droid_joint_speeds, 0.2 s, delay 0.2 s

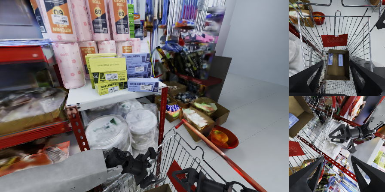R joints -59 -76 90 141 50 -10 16, 395 -73 -252, 55 72 -42, -8 55 83, 78. L joints 60 57 -85 -118 63 35 12, 466 23 -340, 16 -70 -69, -94 -31 10, 74. Torso joints -363. Base. Camera 148 61 223, 89 0 -45, -1 -100 0

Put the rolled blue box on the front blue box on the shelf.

[0.00, 0.00, 0.00, 0.00, 0.00, 0.00, 0.00, 0.13, -0.05, -0.11, -0.06, 0.09, -0.05, 0.09, -0.12, 0.16, 0.000, 0.000, 0.000, 0.00]
